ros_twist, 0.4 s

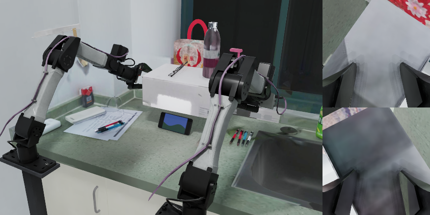R 582 -223 175, 73 54 -41, -48 -1 -88, 65. L 585 158 170, 69 -57 -45, 55 1 83, 66. Camera -618 -555 621, 81 45 -39, 48 -87 0

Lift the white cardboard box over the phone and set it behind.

right_twist: {linear: {x: 0.115, y: -0.023, z: -0.009}, angular: {x: -0.02, y: 0.00, z: -0.05}}
right_gripper: {position: 0.066}
left_twist: {linear: {x: 0.122, y: 0.032, z: -0.014}, angular: {x: 0.02, y: 0.01, z: 0.05}}
left_gripper: {position: 0.066}
